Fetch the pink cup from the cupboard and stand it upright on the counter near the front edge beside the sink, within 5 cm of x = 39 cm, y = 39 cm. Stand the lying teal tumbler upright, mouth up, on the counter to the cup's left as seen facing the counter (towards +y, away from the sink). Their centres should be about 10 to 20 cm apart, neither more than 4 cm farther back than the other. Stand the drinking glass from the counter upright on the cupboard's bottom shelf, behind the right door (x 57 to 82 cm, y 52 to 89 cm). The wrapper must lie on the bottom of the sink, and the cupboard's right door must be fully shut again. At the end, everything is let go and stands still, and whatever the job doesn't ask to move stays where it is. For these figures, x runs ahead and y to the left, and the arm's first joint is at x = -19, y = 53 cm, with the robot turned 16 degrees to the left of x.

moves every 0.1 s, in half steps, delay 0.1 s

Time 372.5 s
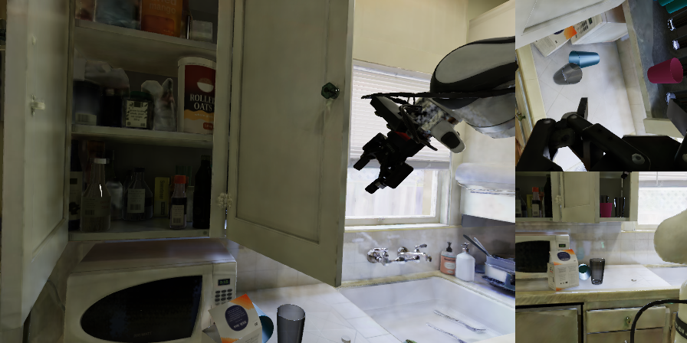C501 R560508410450570551501442582089e629493267

R480524592484538536500
R480524594484538534500
R478524594484536534500
R477524596484536536500
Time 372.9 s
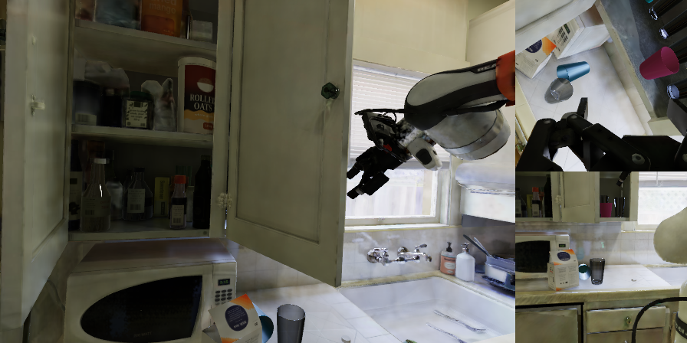C501 R556513422447565554523449583089e626488275

R477524596484536536500
R477522598484536536500
R473518600484534536500
R471514603484534538500
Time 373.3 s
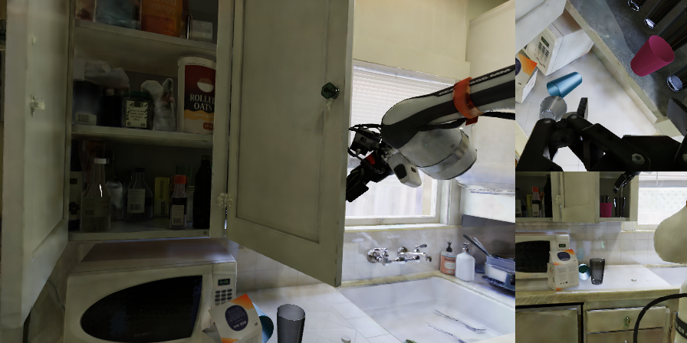C501 R553520435446560559544460580089e622485285

R468512605486534539500
R466512607486532539500
R464514607485532541500
R465510601486530539500
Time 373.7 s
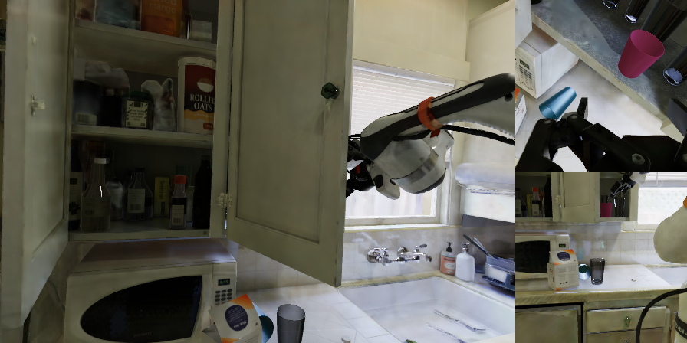C501 R550525448447555564561473574089e618483297

R468506593488528535500
R473500582489524531500
R477492560493518523500
R480486552494514521500
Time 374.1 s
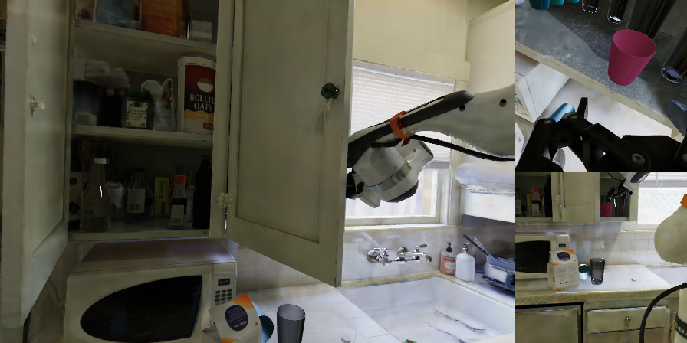C501 R547530459448552568573485567089e614482308

R483484544494514521500
R485484543494512519500
R486484539496512518500
R486486537496512518500
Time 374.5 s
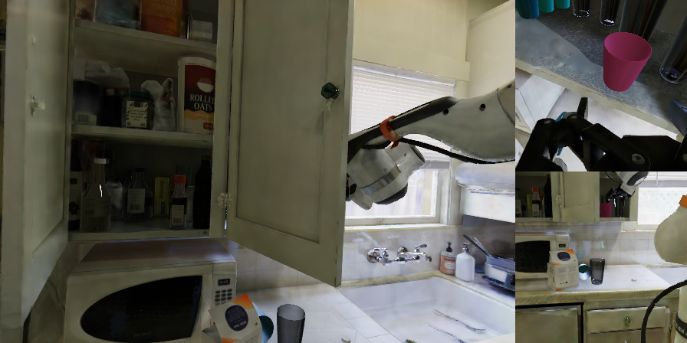C501 R546531464448550569577491564089e612483313

R486486535496510518500
R486486533496510518500
R488484535496510516500
R489482529498508514500
